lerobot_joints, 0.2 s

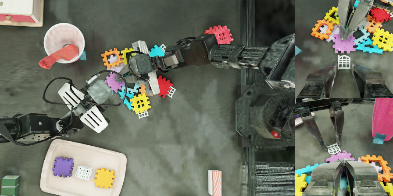R joints -31 26 39 116 44 -154, 105 -21 22, -25 82 -51, 96 29 0, 0. L joints -5 21 31 70 28 -110, 59 29 11, 41 -44 -80, -72 -69 1, 26. Camera 13 3 840, 4 -13 -99, 0 -99 13
{"right_j1.pos": -31.2, "right_j2.pos": 26.2, "right_j3.pos": 38.6, "right_j4.pos": 116.4, "right_j5.pos": 44.1, "right_j6.pos": -154.4, "right_grip.pos": 0, "left_j1.pos": -4.8, "left_j2.pos": 21.2, "left_j3.pos": 31.1, "left_j4.pos": 69.7, "left_j5.pos": 28.2, "left_j6.pos": -109.6, "left_grip.pos": 50}

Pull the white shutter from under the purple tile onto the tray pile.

{"right_j1.pos": -31.1, "right_j2.pos": 26.2, "right_j3.pos": 38.2, "right_j4.pos": 115.1, "right_j5.pos": 43.2, "right_j6.pos": -153.0, "right_grip.pos": 0, "left_j1.pos": -6.2, "left_j2.pos": 19.5, "left_j3.pos": 32.7, "left_j4.pos": 69.4, "left_j5.pos": 29.1, "left_j6.pos": -110.4, "left_grip.pos": 46}
